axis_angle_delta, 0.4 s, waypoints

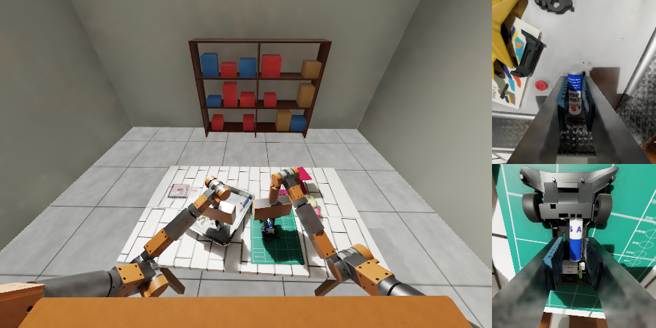R 466 -110 33, 0 0 -100, 16 -99 0, 24. L 464 121 22, -1 0 -100, -33 -94 0, 13. Base. Camera 58 0 753, 75 0 -66, 0 -100 0

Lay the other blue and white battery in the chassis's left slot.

right position: 0.1 0.0 0.9; gripper: 2.2
left position: 0.0 -0.1 1.5; rotation: 0.13 -0.16 -0.98 0.1; gripper: 0.7
base: 0.0 0.0 0.0
